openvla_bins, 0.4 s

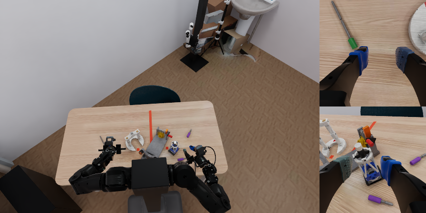R 170 257 1156, -54 -49 69, 84 -30 45, 41. L -304 265 1264, -10 -6 99, 99 -4 10, 40. Camera 1334, -1 -51 -86

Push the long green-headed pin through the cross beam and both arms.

128 128 128 128 128 128 110 105 143 150 137 104 81 110
